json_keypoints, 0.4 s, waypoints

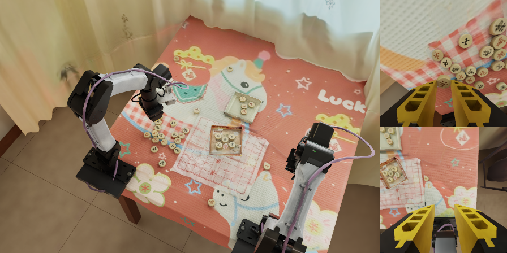R 190 -312 226, 33 0 -94, -1 -100 0, 34. L 245 260 65, 2 -1 -100, -50 -86 0, 24. Camera -367 -210 1223, 46 23 -85, 44 -90 0
{"right": {"points": [150.1, -311.4, 339.7, 189.7, -285.0, 226.3, 189.3, -339.0, 226.4]}, "left": {"points": [242.6, 260.4, 184.7, 233.5, 240.7, 64.6, 255.7, 278.6, 64.8]}}

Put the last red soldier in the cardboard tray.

{"right": {"points": [150.3, -311.4, 339.7, 189.7, -285.3, 226.2, 189.3, -338.8, 226.4]}, "left": {"points": [325.0, 176.6, 214.3, 320.2, 131.2, 101.8, 351.1, 150.5, 98.6]}}
